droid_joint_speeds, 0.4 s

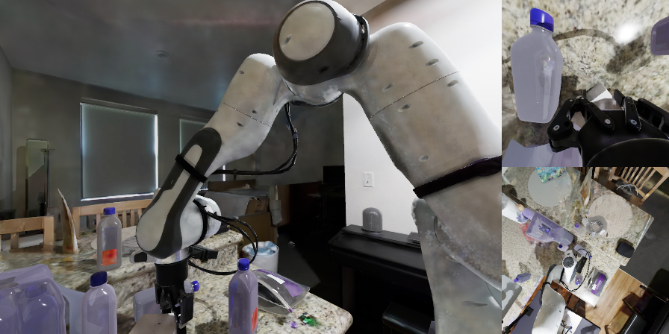R joints 24 24 -5 -125 5 147 -78, 522 183 23, -3 0 -100, -100 -8 3, 66. Camera 30 398 406, 71 -71 1, -71 -71 -2

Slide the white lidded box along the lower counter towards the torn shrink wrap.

[0.00, 0.00, 0.00, 0.00, 0.00, 0.00, 0.00, 0.25]
